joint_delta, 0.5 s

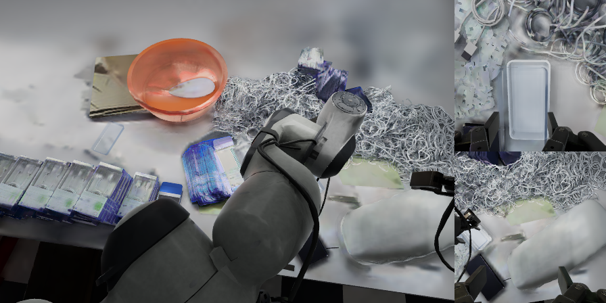R joints 15 -47 -20 -154 -21 126 18, 399 -360 345, 33 -6 -94, -17 -99 0, 88. L joints -62 45 25 -86 -24 124 -64, 517 -167 75, -4 -1 -100, 57 -82 -2, 63. Camera 152 30 898, 46 6 -89, 12 -99 0

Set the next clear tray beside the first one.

R500500500500500500500499 L488484511496521483490499
